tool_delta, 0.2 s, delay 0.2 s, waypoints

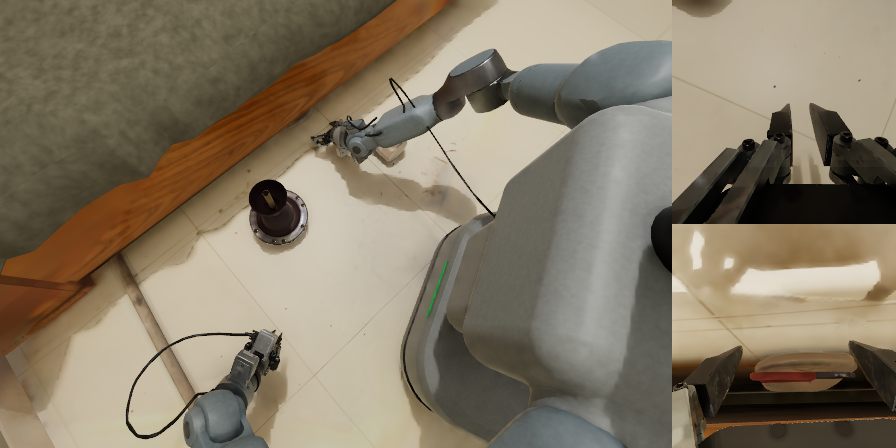R -56 1030 676, -47 67 57, -76 1 -65, 90. L -156 896 -40, 20 87 46, 92 0 -39, 17. Camera 1056, 0 96 29, 100 0 0

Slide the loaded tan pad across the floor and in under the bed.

R519510422498513499512 L500500500500500500501
